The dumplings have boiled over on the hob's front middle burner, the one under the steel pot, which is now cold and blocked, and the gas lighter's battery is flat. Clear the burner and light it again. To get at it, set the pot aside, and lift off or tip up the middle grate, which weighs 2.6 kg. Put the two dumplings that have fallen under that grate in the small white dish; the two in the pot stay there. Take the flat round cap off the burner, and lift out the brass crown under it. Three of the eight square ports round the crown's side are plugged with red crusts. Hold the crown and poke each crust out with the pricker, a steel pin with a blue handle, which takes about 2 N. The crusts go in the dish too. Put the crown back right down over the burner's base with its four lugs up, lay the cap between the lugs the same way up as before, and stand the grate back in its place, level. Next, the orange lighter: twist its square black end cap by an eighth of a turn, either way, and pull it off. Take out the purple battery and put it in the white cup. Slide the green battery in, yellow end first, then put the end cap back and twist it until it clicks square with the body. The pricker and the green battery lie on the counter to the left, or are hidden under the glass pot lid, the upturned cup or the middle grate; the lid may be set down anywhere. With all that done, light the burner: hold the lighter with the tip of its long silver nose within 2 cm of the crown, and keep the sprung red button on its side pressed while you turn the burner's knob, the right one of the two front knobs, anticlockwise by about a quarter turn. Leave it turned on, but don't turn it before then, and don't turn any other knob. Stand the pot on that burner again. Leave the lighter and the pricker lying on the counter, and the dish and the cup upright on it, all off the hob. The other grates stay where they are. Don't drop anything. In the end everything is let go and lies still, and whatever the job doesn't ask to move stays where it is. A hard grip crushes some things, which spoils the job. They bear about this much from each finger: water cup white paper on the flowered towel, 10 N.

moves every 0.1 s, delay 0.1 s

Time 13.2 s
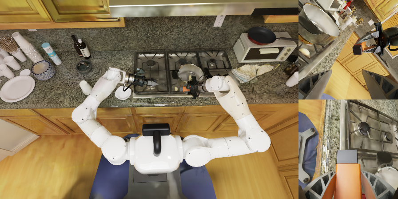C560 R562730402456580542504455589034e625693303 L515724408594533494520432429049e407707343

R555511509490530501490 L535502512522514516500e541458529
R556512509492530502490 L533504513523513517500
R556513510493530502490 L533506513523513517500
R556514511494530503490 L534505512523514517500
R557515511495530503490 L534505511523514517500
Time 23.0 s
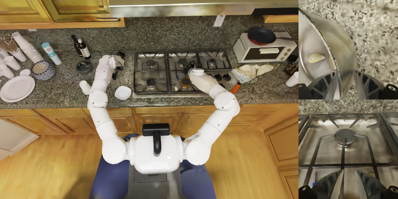C560 R579761471500564577600500500021e599682345 L424766465492592539518540410021e427692357

L503503498
L503503498
L503503499
L502503499
L502503499
L502502498
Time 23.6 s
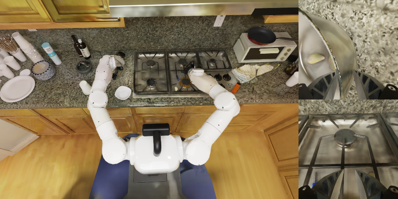C560 R579761471500564577600500500021e598682346 L425766465492592539518540410020e427692357

L501502499
L501502499
L501502499
L501502499
R496513504500499499500 L500502499500500500523
R492525508 L500502499500500500523
R488533509 L499501498499500500516
R488530510499498500500 L497498500
R492521510 L498498501
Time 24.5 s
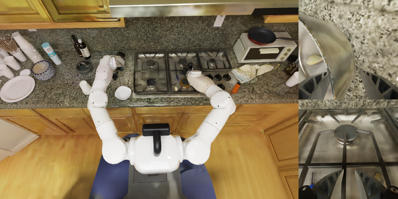C560 R577769474500564577600500501021e595686349 L425767464493592539518539410042e427692357

R496515508
R496510509 L501486498
R496510509 L501472496
R497507508 L500463497
R497505506 L498464497
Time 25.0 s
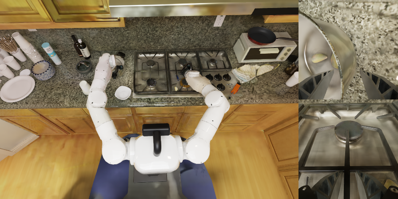C560 R576775479499564577600500501021e591691354 L426760463493592538517539410043e426688355

R497502504 L498468489502499498540
R497501502 L497470481503498496540
R498500501500499500479 L492480462506495490529
R498500501500499500479 L491489448509493484510
R498500501500500500491 L483497439511491479500
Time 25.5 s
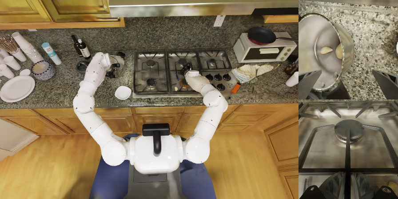C560 R575776480499564576600500502009e589692355 L423747452499590544527543414083e412683341

R499500500500500500492 L480498441513490477500
R499500500500500500492 L474501446514489476500
R499500500500500500492 L470502451514488476500
L466504458514488475500
L463505464514488475500
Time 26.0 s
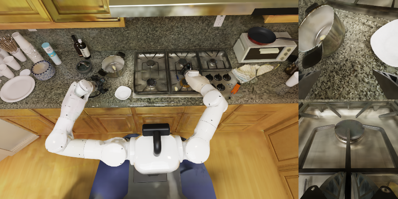C560 R575776480499565576600500502008e589692355 L411747425521572566560544433084e387701299

L457509471513487476500
L455512475513487476500
L450514483513487475500
L445517488512486475500
L441519498511486476500
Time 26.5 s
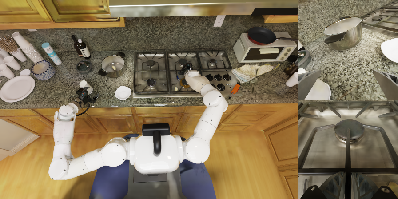C560 R575776480499564576600500501008e589692355 L388751413531536588589523460084e390718276

L440521505512487476500
L448521511509489482500
L459521514505492487500e490486536
L480510510502497494500e493486526
L491508502
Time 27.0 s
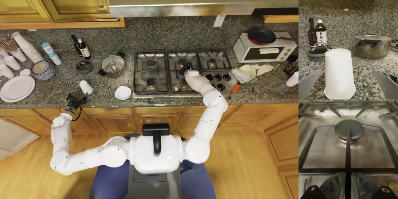C560 R575776480499564576600500501008e589692355 L368757417523513596597500477084e389719282

L498502500
hold
hold
L499498500
hold
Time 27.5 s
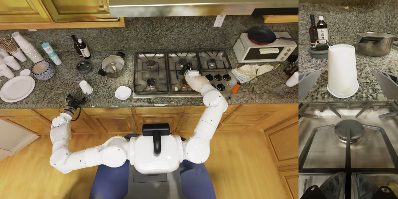C560 R575776480499564576600500501008e589692355 L367759418523514596597500477084e388717284

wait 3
R499496502501500500492
R500492503
R500489505502499500492
R500486506503499500492
R501483508504500500492
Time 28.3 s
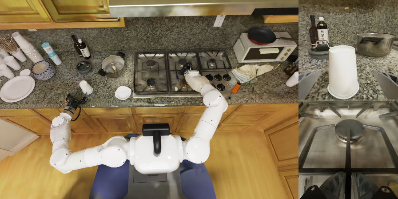C560 R575776480499565576600499502008e589692355 L366758418523514596597500477084e388717284

R502479510505501500492
R503476512505501500492
R503473513506501500492
R504469515506501500492
R504465516507501500492
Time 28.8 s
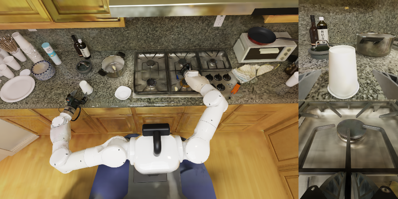C560 R574776479499565576600499503008e589691355 L366758418523514596597500477084e388717284

R506458517508501500492
R506451517508501500492
R508446518508502500492
R509444519508502500492
R508445518508502500492
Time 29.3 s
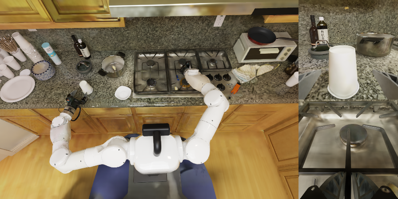C560 R573770479498565576600498504008e590689354 L366758418523514596597500477084e388717284

R507446518509502501492
R506453517509502501492
R507460516508502501492
R507466515507502501492
R506467515507502501492
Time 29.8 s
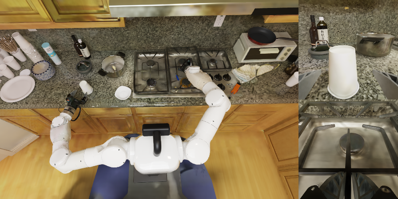C560 R574764480499564577600498503008e590686353 L366758418523514596597500477084e388717284

R506466516508502501492
R506466516508502501492
R506466516508502501492
R506465516508502500492
R497463515508502501492
R487460514508502501492
R473460514508501501492
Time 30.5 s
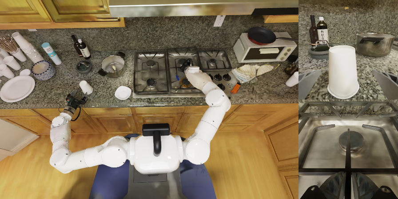C560 R573765479500565576600498502008e590686353 L366758418523514596597500477084e388717284

R464460514509500501492
R472463514509500501492
R473465512508501501492
R474466512508502501492
R477464514508501502492
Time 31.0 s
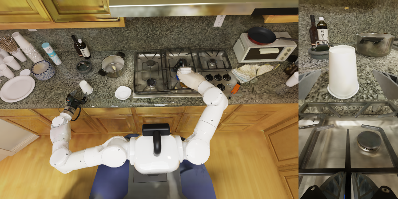C560 R557764477500565576600497502008e586684355 L366758418523514596597500477084e388717284

R471463514508501502492
R469465513508502501492
R476466513508501501492
R471467512508500502492
R470469511507502501492
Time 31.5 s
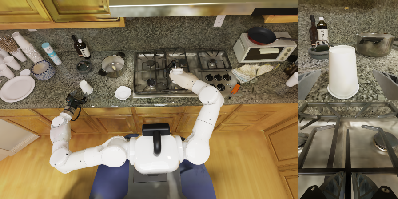C560 R544762475499564577600499503008e581683357 L366758418523514596597500477084e388717284

R476469512507502501492
R471470512507501502492
R470471511507502502492
R476472511507502501492
R473471512507501501492
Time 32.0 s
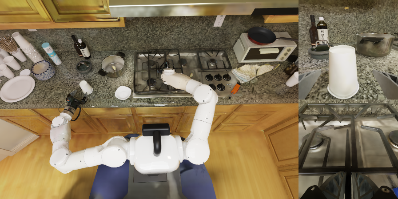C560 R528762473499564577600499502008e573683359 L366758418523514596597500477084e388717284

R472470512507502501492
R478470513507502502492
R476471513507501502492e489501503
R480472513507502502492
R483473513507502501492
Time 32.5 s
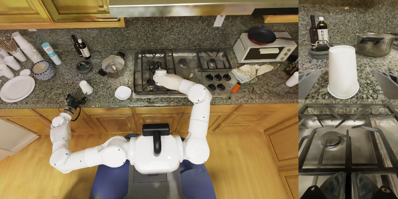C560 R514761471499564577600499502008e566684361 L366758418523514596597500477084e388717284

R488474513507502501492
R492476514507503502492
R495478515507503502492
R497479515506503501492
R500477515506502501492
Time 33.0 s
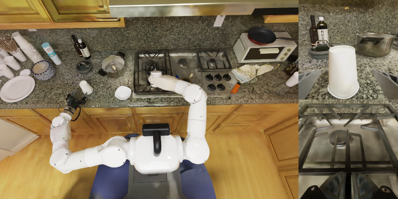C560 R508763470499563578600499502008e562686362 L366758418523514596597500477084e388717284

R502477516507502501492
R505478517507502502492
R506480516507502501492
R507481516506502501492
R508480517506503501492
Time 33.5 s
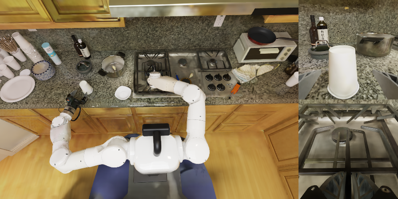C560 R507766469498563577600499503008e560688363 L366758418523514596597500477084e388717284

R506477517507502501492
R506474517507502501492
R506473517507502501492
R506473516506502501492
R506473516506502501492
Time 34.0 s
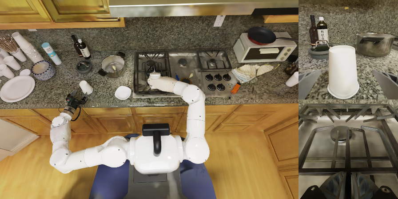C560 R507767470499563578600499502008e560689363 L366758418523514596597500477084e388717284

R506473516506502501492
R506473517507502501492
R506473517507502501492
R506475516506503501492
R506478516506503501492
R506480516506503502492
R506481516506502502492
R506480517506502501492
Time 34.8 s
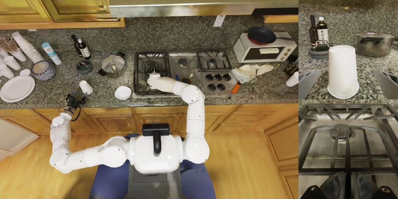C560 R506769469499564577600500502008e560689363 L366758418523514596597500477084e388717284

R507480518506503501492
R508478518506503501492
R507477517507503501492
R507478517507502501492
R507479516506502501492
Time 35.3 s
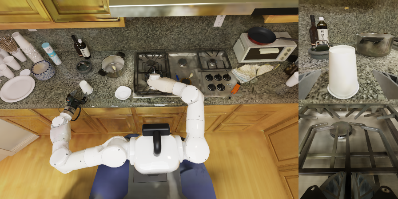C560 R507771470499564577600500501008e559691363 L366758418523514596597500477084e388717284

R506478516506502501492
R506478516506502501492
R506479516506502501492
R506480516506502501492
R507483514505502501492
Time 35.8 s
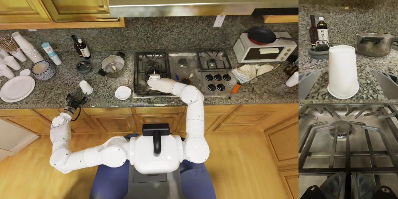C560 R507772470499563577600500501008e559691364 L366758418523514596597500477084e388717284

R508485512504502500492
R508488511503502500492
R508491509503502500492
R508491509503502500492
R508493507
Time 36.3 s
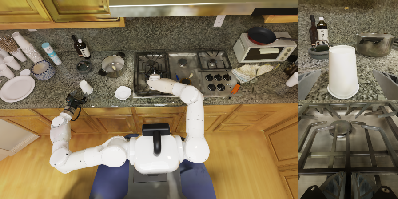C560 R507772470499563577600500501008e559692364 L366758418523514596597500477084e388717284

R509496506501502499492
R509497505
R509500504
R509502502500502499492
R510504501
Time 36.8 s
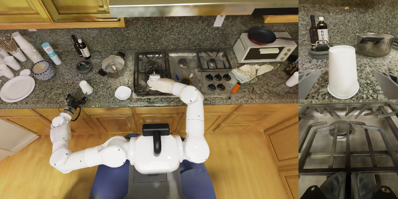C560 R507772470499563578600500501008e559692364 L366758418523514596597500477084e388717285

R510504501
R509504502
R509504502
R510504501
R510504501
R510504501
R510503501
R509503501
R509503501499501499514 L498508505
R509503501499501499511 L496516511
R509503501499501499508 L496519514
R504501501 L497516515
R504494492 L500509517
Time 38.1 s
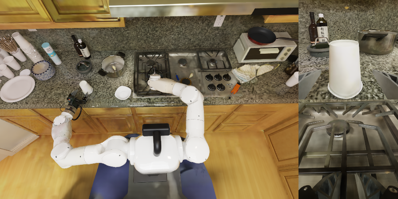C560 R508773470500564577600500500019e559692364 L366764422523514596597500476084e388717291

R503487483 L502503518
R502479480 L502500519
R501474483 L502501518
R510472488501501501529 L503501517
R519472493501501501530 L503501517
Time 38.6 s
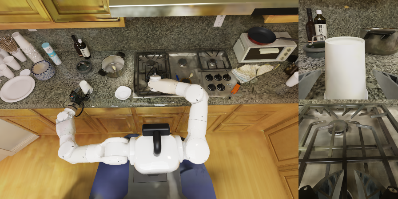C560 R510767462501564577600499500025e565685361 L367766431523514596597500476084e390727297

R539477498499502501518 L501501511
R555481502498504501500 L500500504
R567487505497507502500 L498501500500499499484
R567491504495509503500 L499501499500499499484
R567496504494512503500 L499500500500500500490
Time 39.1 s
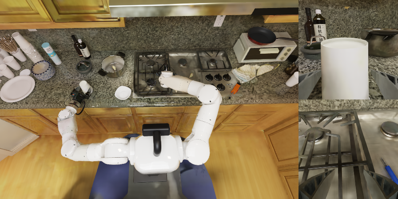C560 R533759462506568573600500492048e579680356 L368767434523514596597500477075e392730300

R568497506494513504500
R567502505492515504500
R567505505491517504500
R564511505490519504500
R564516505489520504500
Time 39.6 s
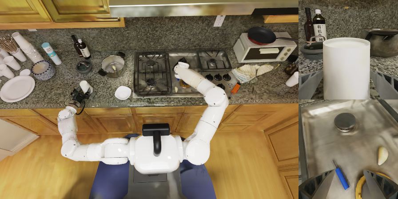C560 R571762464521580556593502463048e586683354 L368766434523514596597500476071e392730300

R550517505490516503500e487528515
R537516505492513503500e482532516
R516513502496507502500
R502506502
R492499503
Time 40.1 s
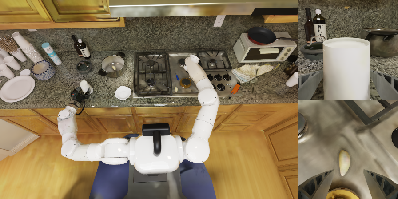C560 R589769465528587541583499445048e581692359 L368767434523514596597500477071e392730300

R494498502
R495498502
R495498502
R496498502
R497499501
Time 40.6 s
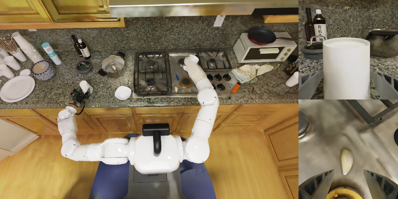C560 R588768465528587542584499445048e581692359 L368767434523514596597500477071e392730300

hold
hold
hold
hold
R504508506 L500490500
R507517513500499500500 L500480500
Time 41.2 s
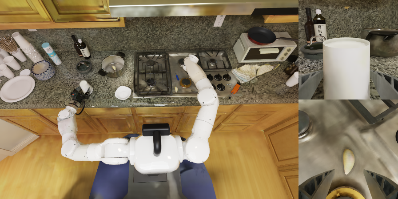C560 R588768466527586543584500446048e579694360 L368766434523514596597499477071e391728299

R506522511 L500471498
R503520509 L500469495
R502517506 L499468487
R502516505 L494470482
R499511502 L500479489
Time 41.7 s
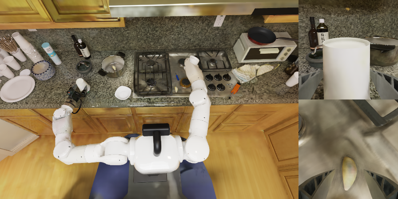C560 R591777471527587543585500447048e571702363 L365751429522513597598499478071e388719293

R499507500e498507501 L505485491
R499504500e503503499 L506490492e502517480
R501507498 L494475485e504526471
R501506498e502501500 L495476491503499499500
R499503499 L501484498503500499500
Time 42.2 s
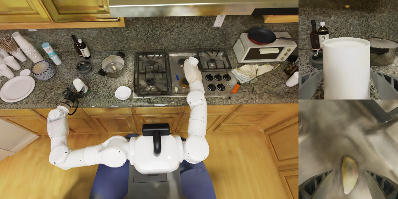C560 R591779471527586542584500446048e569705363 L365747425522515596597500477071e387715288

R499502499500499500472 L504496501
R500500500500499500472 L503498501
R503500499500500500483 L503498501
R503500500 L503498501
L502498501
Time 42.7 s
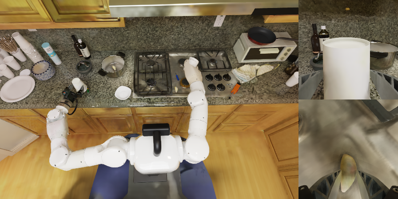C560 R591779471527586543585500447024e570705363 L365745424523514596597500477071e388717286

hold
R499501499499500500506
hold
hold
hold
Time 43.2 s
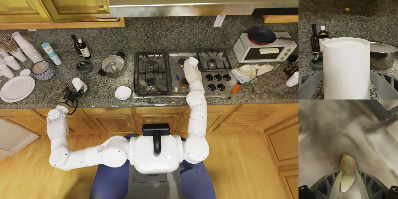C560 R591779471527587542585500447024e569705363 L365744424523514596597499477071e388717286

hold
hold
hold
hold
hold
L499501499e500500500
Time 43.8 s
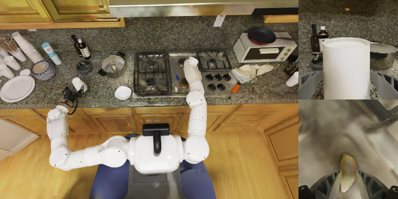C560 R591779471527587542585500447024e568705363 L365744424523514596597500477071e388716286

L498502499499500502500e500499499
L495505498497499505500e500498499
L492508498496499507500e499496499
L491510497495499509500e499494500
L487512497494499511500e499493500
L484513496493499513500e499492501
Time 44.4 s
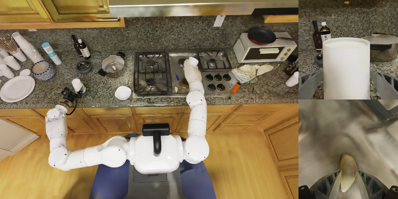C560 R591779471527587542585500447024e568705363 L362748424520522596597509478071e387714286

L481513496492498515500e499491501
L478514496492497517500e499490501
L478513497491498519500e499490503
L477512497490499520500e499490505
L475509498491499521500e499490506
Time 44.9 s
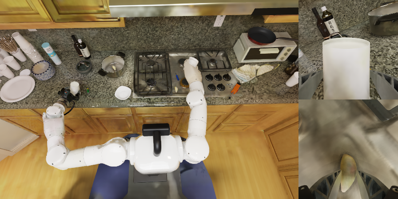C560 R591779471527587542585500447024e568705363 L352755422506542590590537476071e387709288

L472508499492499523500e499490507
L471506500491499524500e499491508
L471503502491499525500e499492510
L472498506493500526500e500493511
L474497508494501526500e500495512
